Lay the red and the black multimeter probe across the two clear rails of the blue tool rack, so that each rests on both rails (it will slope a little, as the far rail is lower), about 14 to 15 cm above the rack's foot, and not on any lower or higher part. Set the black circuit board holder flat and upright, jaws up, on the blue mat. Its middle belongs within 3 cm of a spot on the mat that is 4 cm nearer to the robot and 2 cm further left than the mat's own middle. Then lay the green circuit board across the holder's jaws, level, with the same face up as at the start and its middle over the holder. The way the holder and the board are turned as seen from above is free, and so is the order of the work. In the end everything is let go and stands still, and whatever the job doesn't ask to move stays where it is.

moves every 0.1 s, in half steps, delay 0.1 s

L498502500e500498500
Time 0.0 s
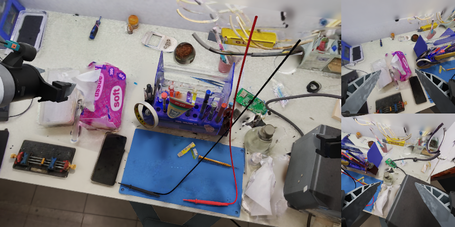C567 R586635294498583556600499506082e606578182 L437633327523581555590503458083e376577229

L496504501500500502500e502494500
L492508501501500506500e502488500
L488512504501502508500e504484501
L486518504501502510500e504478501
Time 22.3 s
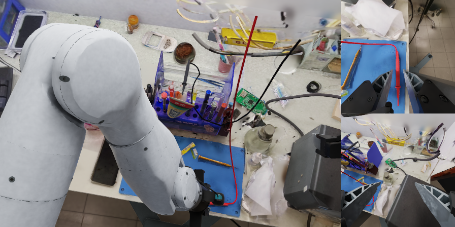C567 R586635294498583556600499506082e606578182 L526697264543590495489500401026e474568292

L498510500
L498508500
L498506502
L498502502
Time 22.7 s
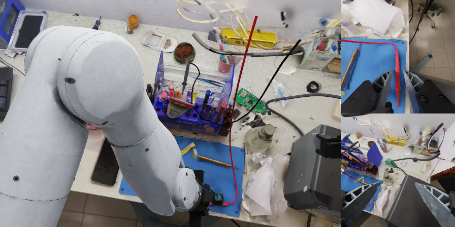C567 R586635294498583556600499506082e606578182 L526698264543590495489500401026e474569293

hold
hold
L498500500500502500482
L498500500500502500482
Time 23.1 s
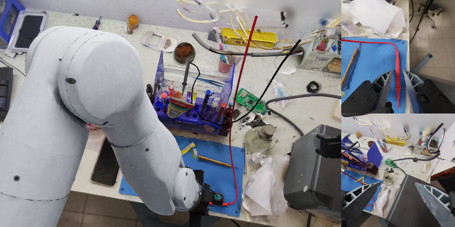C567 R586635294498583556600499506082e606578182 L526698264543590495489500401021e474569293

L498500502500500500491
L500500500
hold
hold
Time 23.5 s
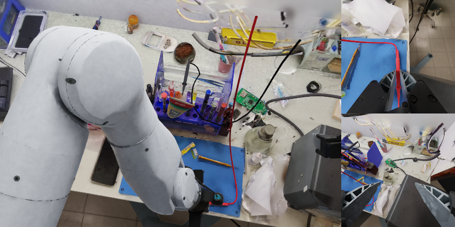C567 R586635294498583556600499506082e606578182 L526698264543590495489500401009e474569293

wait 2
L500494500
L500488500
L502480500
L502472500
L502476502
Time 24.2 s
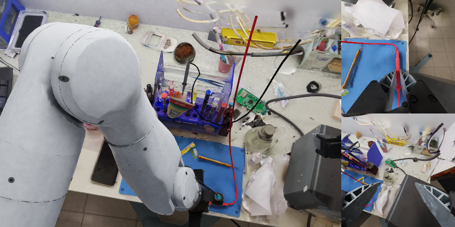C567 R586635294498583556600499506082e606578182 L525696264543590495488500401009e473567292

L502478502
L502476500
L502484500e484492504
L502494500e489502506
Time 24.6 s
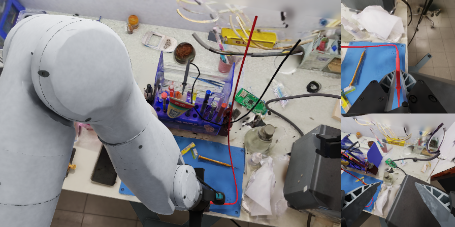C567 R586635294498583556600499506082e606578182 L525691264543590495488500401009e471563291

hold
hold
hold
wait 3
L494496517502498502500e490494501
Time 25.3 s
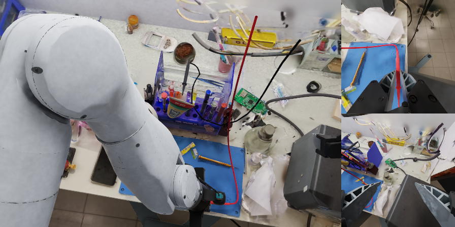C567 R586635294498583556600499506082e606578182 L525691264543590495489500401009e469562292

L473484556507492507500e466474500
L443462606514482512500e433450495
L415440642516472518500e399430485
L397416652516466518500e375422470
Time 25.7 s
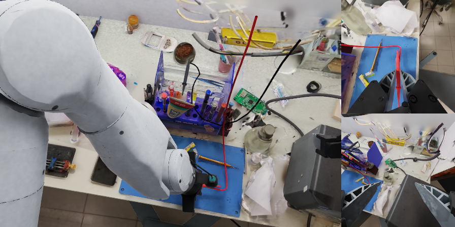C567 R586635294498583556600499506082e606578182 L519688275538593502494505400009e463558292

L385394642514460514500e356422450
L381384612507456511500e346434433
L389382577503458506500e346456419
L407390544498462498500e354478414
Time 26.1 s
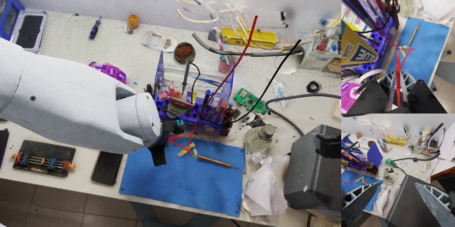C567 R586635294498583556600499506082e606578182 L492666303520596518523514404009e432543281

L427404515493468493500e370498416
L447422497493476491500e394512427
L468444490493484489500e422518444
L485468492495492493500e455514467
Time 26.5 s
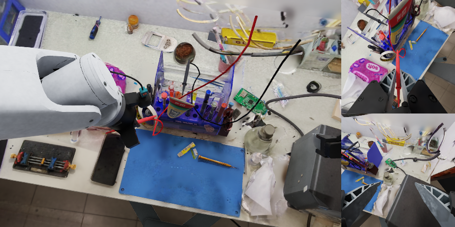C567 R586635294498583556600499506082e606578182 L478649306518597518541509409009e409542267

L494486499e482506486
hold
hold
hold
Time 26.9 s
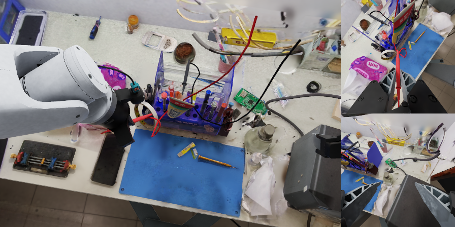C567 R586635294498583556600499506082e606578182 L476645305521596517544506410009e403544263

hold
hold
hold
hold
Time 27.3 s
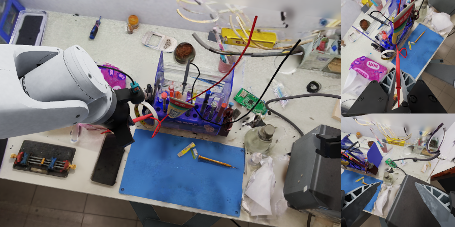C567 R586635294498583556600499506082e606578182 L476645305521596517544506410009e403544263

L505500507500498498500e501502504
L516498528503492496500e506506515
L532492558509484493500e514510530
L545490581511478491500e524514545
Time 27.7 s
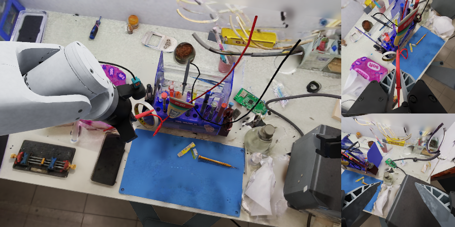C567 R586635294498583556600499506082e606578182 L478645309522596519549506413009e404545265

L555492596513474488500e531522556
L560494603510468487500e535532566
L559500599506462485500e537542570
L556508594500456486500e539552570
